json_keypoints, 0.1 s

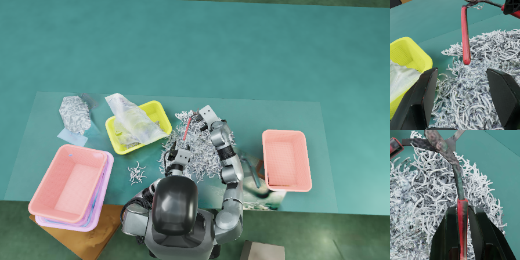R 428 -68 111, 51 30 -80, 61 -79 9, 10. L 315 35 119, 95 -7 -29, -16 -94 -29, 49. Camera -4 -31 1113, 37 2 -93, 7 -100 1
{"right": {"points": [366.8, -104.5, 207.4, 419.5, -56.2, 109.8, 437.4, -79.7, 112.4]}, "left": {"points": [200.2, 43.5, 153.7, 309.1, 2.4, 108.6, 320.1, 67.6, 128.6]}}

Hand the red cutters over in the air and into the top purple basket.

{"right": {"points": [366.9, -102.4, 210.0, 423.0, -57.9, 113.1, 435.1, -73.7, 115.0]}, "left": {"points": [201.2, 40.0, 159.0, 310.4, -3.2, 116.4, 322.1, 62.4, 136.8]}}
